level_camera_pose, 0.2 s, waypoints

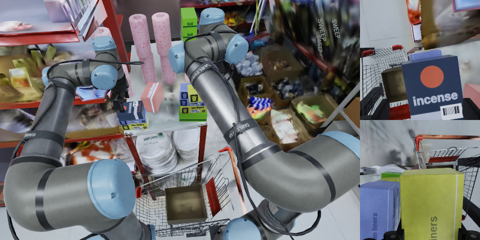R 85 566 623, 0 100 -1, 7 -1 -100, 57. L -277 643 629, -4 100 4, 5 -3 100, 88. Camera 830, -2 77 64, 100 3 0
R521642406500600499507499400057 L431661407496600504505497600088

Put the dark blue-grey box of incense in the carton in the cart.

R536640405500600499507499400017 L433662411500600500491500600088
